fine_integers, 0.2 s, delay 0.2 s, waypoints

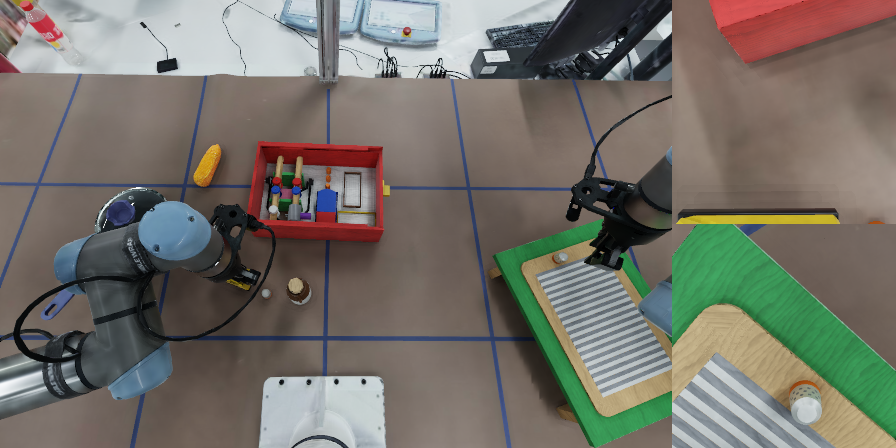R 356 -540 193, -13 -22 -97, 86 -51 0, 37. L 333 188 88, 0 0 -100, -35 -94 0, 43. Camera 188 -20 788, 36 -1 -93, 0 -100 1
35633,-54048,19268,26005,14769,-3412,3726,33330,18760,8820,30877,-5590,64,4327

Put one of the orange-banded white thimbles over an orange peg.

36841,-52052,16668,25965,14960,-3412,3783,33348,18790,8847,30847,-5466,16,322
